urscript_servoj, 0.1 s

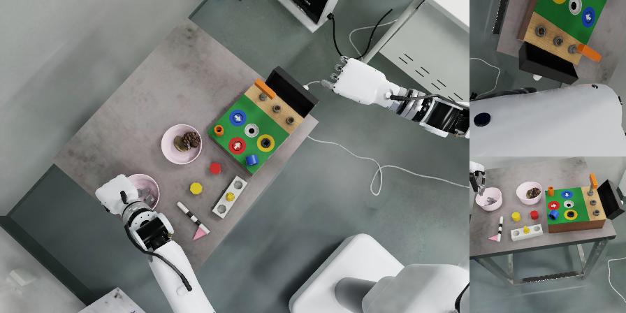R joints -54 -64 33 -124 41 12 42, 504 -232 210, 41 23 -88, 77 43 47, 28, tips -39 125 189, -45 172 208, -50 121 152, -70 125 143, -91 131 136. L joints -88 29 -61 -48 -36 5 -53, 656 315 106, 0 0 -100, 100 -1 0, 23, tips 22 99 201, 22 158 213, 33 118 159, 55 122 155, 77 127 151. Camera 441 145 1001, 12 -11 -99, -69 -73 0
servoj([-0.9436, -1.1179, 0.5711, -2.1708, 0.7091, 0.2121, 0.7261]) # right
rq_move(179) # right
set_thumb([-0.039, 0.125, 0.189]) # right
set_index([-0.045, 0.172, 0.208]) # right
set_middle([-0.050, 0.121, 0.152]) # right
set_ring([-0.070, 0.125, 0.143]) # right
set_little([-0.091, 0.131, 0.136]) # right
servoj([-1.5362, 0.5118, -1.0715, -0.8410, -0.6359, 0.0854, -0.9175]) # left
rq_move(197) # left
set_thumb([0.022, 0.099, 0.201]) # left
set_index([0.022, 0.158, 0.213]) # left
set_middle([0.033, 0.118, 0.159]) # left
set_ring([0.055, 0.122, 0.155]) # left
set_little([0.077, 0.127, 0.151]) # left

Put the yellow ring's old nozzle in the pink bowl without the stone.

rq_move(167) # right
servoj([-1.5361, 0.5037, -1.0740, -0.8099, -0.6378, 0.0685, -0.8970]) # left
rq_move(255) # left
